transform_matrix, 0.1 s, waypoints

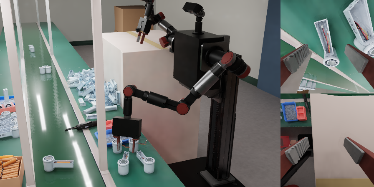R 184 -480 483, 31 0 -95, -1 -100 -1, 70. L 527 261 89, 12 19 -97, -79 62 2, 70. Camera 943 1615 903, -32 -88 -34, -94 34 0
right matrix: 0.951 -0.013 0.309 0.184 -0.014 -1.000 0.001 -0.480 0.308 -0.006 -0.951 0.483; gripper: 0.070
left matrix: -0.604 -0.788 0.119 0.527 -0.765 0.615 0.189 0.261 -0.222 0.023 -0.975 0.089; gripper: 0.070

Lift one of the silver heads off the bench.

right matrix: 0.951 -0.012 0.309 0.184 -0.013 -1.000 0.001 -0.480 0.309 -0.005 -0.951 0.483
left matrix: -0.607 -0.787 0.114 0.528 -0.766 0.617 0.179 0.263 -0.211 0.021 -0.977 0.091
